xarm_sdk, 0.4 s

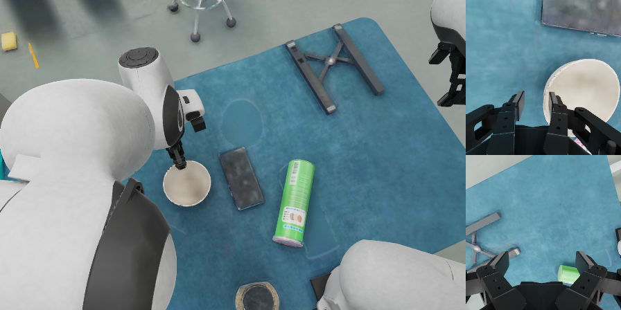R 324 -458 318, 0 1 -100, -95 32 1, 85. L 424 54 59, -21 -2 -98, -97 -10 21, 32. Camera 83 17 891, 35 -11 -93, -29 -96 0
right.set_servo_cartesian([324.3, -458.2, 317.6, 179.7, 0.6, -108.6])
right.set_gripper_position(846)
left.set_servo_cartesian([424.2, 54.1, 59.1, 167.9, 0.0, -84.3])
left.set_gripper_position(320)

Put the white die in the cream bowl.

right.set_servo_cartesian([321.2, -461.4, 315.2, 179.9, 0.0, -109.6])
right.set_gripper_position(848)
left.set_servo_cartesian([424.7, 55.2, 59.1, 168.0, 0.3, -84.4])
left.set_gripper_position(316)
